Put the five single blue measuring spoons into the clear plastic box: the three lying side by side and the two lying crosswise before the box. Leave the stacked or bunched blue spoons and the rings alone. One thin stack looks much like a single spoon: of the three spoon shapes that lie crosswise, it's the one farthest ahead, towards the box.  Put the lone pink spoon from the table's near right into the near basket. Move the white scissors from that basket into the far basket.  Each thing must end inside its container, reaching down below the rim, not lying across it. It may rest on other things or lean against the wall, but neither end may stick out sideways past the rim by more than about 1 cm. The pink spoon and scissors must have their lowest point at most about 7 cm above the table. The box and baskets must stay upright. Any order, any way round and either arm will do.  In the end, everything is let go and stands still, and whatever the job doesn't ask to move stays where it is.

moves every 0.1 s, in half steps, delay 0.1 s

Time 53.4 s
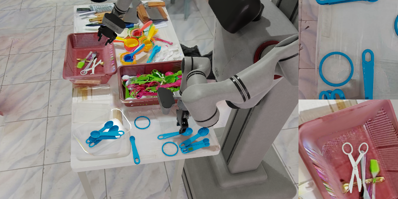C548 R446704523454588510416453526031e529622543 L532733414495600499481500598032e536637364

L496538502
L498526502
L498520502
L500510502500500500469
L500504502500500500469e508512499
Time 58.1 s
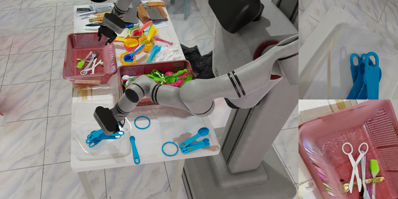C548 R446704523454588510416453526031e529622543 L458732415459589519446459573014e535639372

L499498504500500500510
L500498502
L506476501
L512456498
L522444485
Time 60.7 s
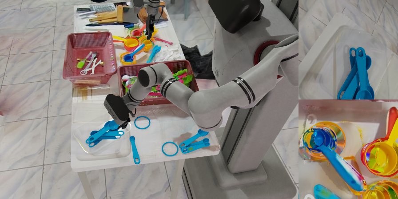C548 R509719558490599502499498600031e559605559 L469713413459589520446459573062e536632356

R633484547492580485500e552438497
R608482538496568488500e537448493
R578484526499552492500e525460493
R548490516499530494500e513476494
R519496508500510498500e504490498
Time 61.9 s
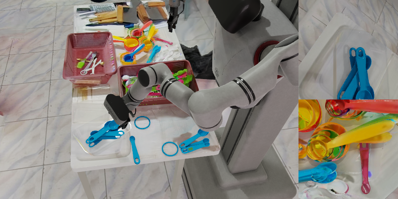C548 R532722569500600501552499586031e567599559 L469713413459589520446459573062e536632356

R475568509
R479556507
R484552502
R488552502
R494546497
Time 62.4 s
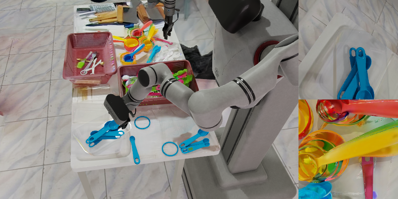C548 R528734572500600501551499586031e564613559 L469713413459589520446459573062e536632356

R495536495
R496524497
R498518498
R498512498500498500470
R500510498500498500470
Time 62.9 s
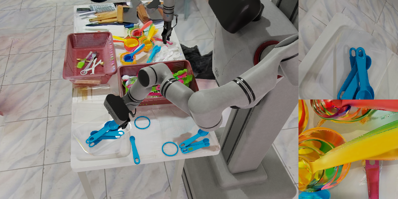C548 R527740572500600500551499586017e562619559 L469713413459589520446459573062e536632356

R498506498500500500483
R500504498500500500489
R509490493500500500489
R519476488500500500489
R529454488
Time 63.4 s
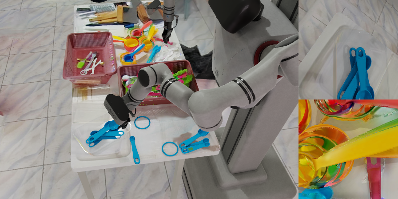C548 R528738570500600500551500586013e564615559 L469713413459589520446459573062e536632356

R531438490
R522426497
R512420502
R505452505
R505486505
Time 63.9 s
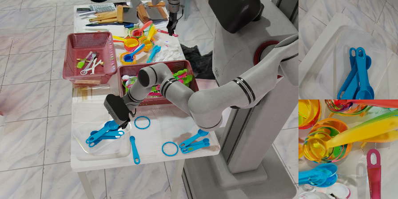C548 R533722568500600501551499586013e568601559 L469713413459589520446459573062e536632356

hold
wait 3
R492492473500494500490
R485484445500488500490
R482484454498488502490
R482484458500490500490
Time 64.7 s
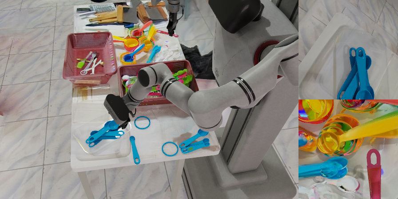C548 R531720559501600500546500589013e566597559 L469713413459589520446459573062e536632356

R481482444502488500490
R473480433500482502490
R483488464500490502490
R485492464500490500490
R485490445500488500490
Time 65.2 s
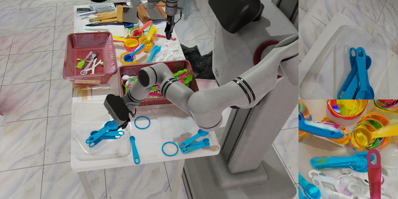C548 R527716546500600500538500592013e561595558 L469713413459589520446459573062e536632356

R477486428500484500490
R487492459500490500490
R482496458500488502490
R482496442500488500490
R476494424498484500490
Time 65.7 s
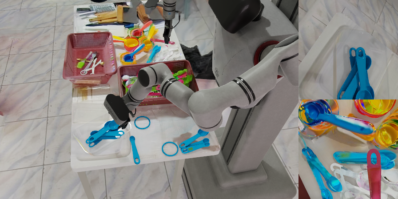C548 R523714531500600501529499596013e555598557 L469713413459589520446459573062e536632356

R484496456500490500490
R486500453498488500490
R484500442500488500490
R478500424498484500490
R486500453498488500490
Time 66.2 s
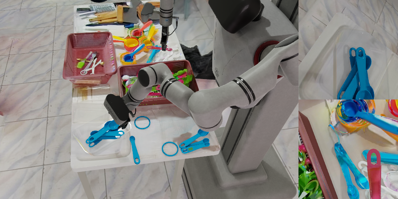C548 R519714519500600501520499598013e546604555 L469713413459589520446459573062e536632356

R486500451498490500490
R484500442502488500490
R478500422498484502490
R488502451498488500490
R488500453500490500490
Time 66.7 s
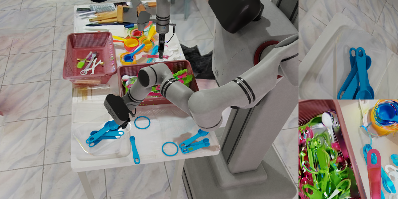C548 R515714505500600500511500599013e534612549 L469713413459589520446459573062e536632356

R484500442502488500490
R478500422498484500490
R486502453498490500490
R488500453498490500490
R484502442500488500490
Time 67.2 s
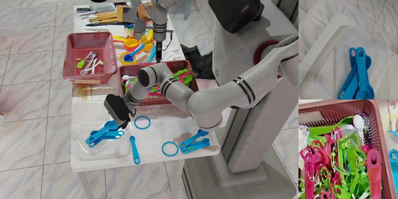C548 R512714493500600501502499600013e525617541 L469713413459589520446459573062e536632356

R480500424498486500490
R490500453500490498490
R490510455500490498490
R487522445502490500490
R485524427500488500490
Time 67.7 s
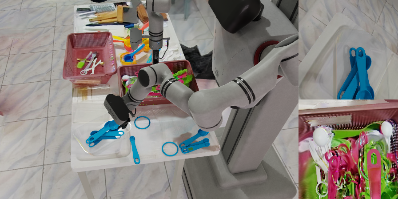C548 R507716479500600501493499600013e517621530 L469713413459589520446459573062e536632356

R492514455498492500490
R493526465498494500490
R491548463
R495542460500496500490
R498534472
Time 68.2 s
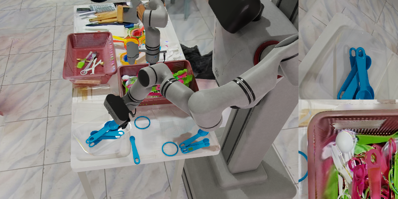C548 R505724469500600501488499599013e513628519 L469713413459589520446459573062e536632356

R497534478
R500522486498498498514
R501506492498498498513
R500498498500502500510
hold
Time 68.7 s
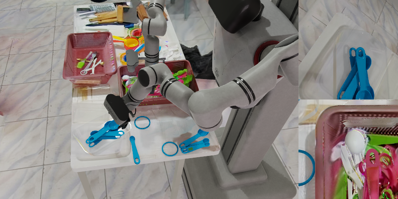C548 R504729466500600500488500599024e513630516 L469713413459589520446459573062e536632356

R506466501
R510436503
R524422513
R539420523
R548426530502498500539
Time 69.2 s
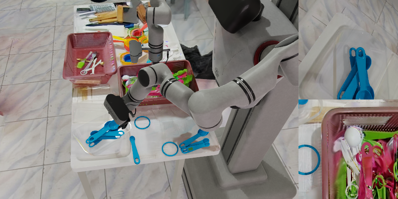C548 R511714468501600500488500599024e512624520 L469713413459589520446459573062e536632356

R550430530500498502539
R531460518500498502526
R505488507502500500507
R496498501
hold
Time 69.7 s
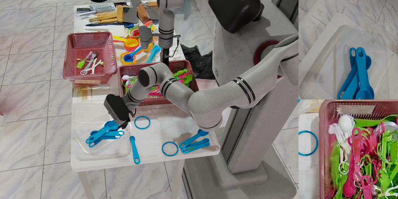C548 R517705472500600501488499599062e513618524 L469713413459589520446459573062e536632356

hold
hold
hold
hold
hold
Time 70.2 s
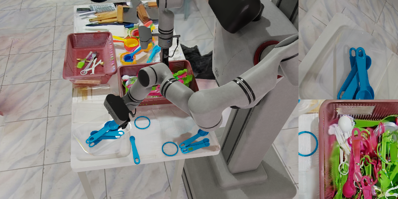C548 R517705472500600501488500599063e513618524 L469713413459589520446459573062e536632356

hold
hold
hold
hold
hold
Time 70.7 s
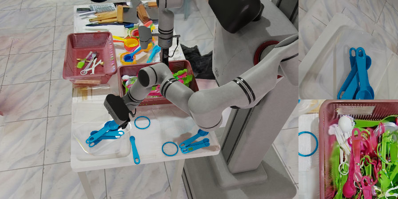C548 R517705472500600501488500599063e513618524 L469713413459589520446459573062e536632356

hold
hold
hold
hold
hold
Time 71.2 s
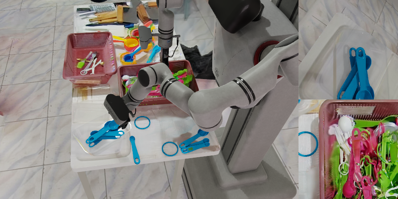C548 R517705472500600501488500599063e513618524 L469713413459589520446459573062e536632356

done
